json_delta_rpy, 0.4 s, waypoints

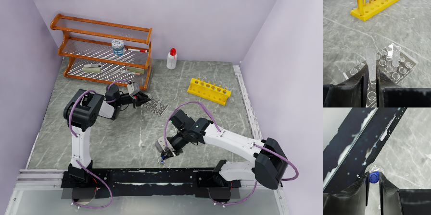R 72 -40 113, -43 69 -58, 84 54 1, 14. L 397 31 80, 28 -96 -2, -96 -28 0, 10. Camera -172 18 948, 51 -5 -86, -1 -100 6

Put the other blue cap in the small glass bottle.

{"right": {"position": {"x": 1.7, "y": 5.4, "z": -10.5}, "rotation": {"roll": -0.5, "pitch": -0.5, "yaw": -1.3}, "grip": 0.00}, "left": {"position": {"x": -2.4, "y": -1.4, "z": -1.0}, "rotation": {"roll": -0.2, "pitch": 0.7, "yaw": -0.2}, "grip": 0.00}}
